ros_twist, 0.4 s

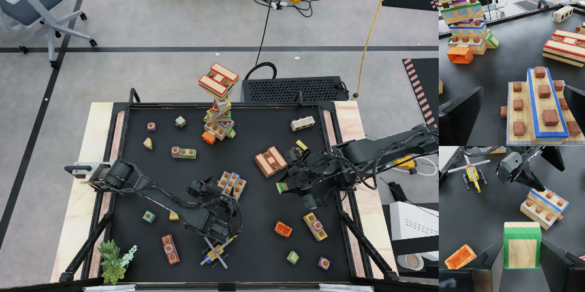R -70 -190 188, -18 68 -71, 97 25 0, 31. L -33 12 93, 81 -40 -42, -46 -89 -3, 80. Camera -295 17 1010, 41 0 -91, 0 -100 0

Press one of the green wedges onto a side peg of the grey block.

right_twist: {linear: {x: 0.000, y: 0.000, z: 0.000}, angular: {x: 0.00, y: 0.00, z: 0.00}}
right_gripper: {position: 0.000}
left_twist: {linear: {x: -0.023, y: -0.017, z: -0.033}, angular: {x: -0.02, y: -0.14, z: 0.00}}
left_gripper: {position: 0.080}
